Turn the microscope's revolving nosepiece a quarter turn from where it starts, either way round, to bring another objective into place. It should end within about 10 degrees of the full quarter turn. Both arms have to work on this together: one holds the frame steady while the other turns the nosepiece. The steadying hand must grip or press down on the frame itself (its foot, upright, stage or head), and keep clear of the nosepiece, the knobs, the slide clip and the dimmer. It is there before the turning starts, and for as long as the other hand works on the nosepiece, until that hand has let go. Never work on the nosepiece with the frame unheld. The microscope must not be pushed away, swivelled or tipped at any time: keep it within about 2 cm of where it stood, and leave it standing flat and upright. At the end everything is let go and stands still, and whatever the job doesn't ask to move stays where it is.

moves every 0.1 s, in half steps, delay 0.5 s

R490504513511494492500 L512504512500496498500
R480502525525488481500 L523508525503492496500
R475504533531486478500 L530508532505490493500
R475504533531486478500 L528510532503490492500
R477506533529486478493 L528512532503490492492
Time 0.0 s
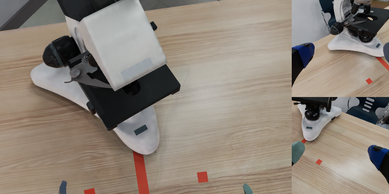C567 R546653288453530583584484553099e582617194 L461639285525520595594520471099e455629182

R477504533529484478493 L528510532503490494492
R477504535531484478486 L528510532503490494485
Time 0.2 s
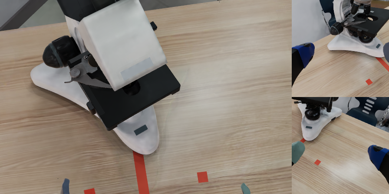C567 R544653289451527583580475555099e582619196 L464639288523518595594520473099e457631184

R477504535531486478490 L528510532503490492489
R475504533529486478485 L528512532503490492484
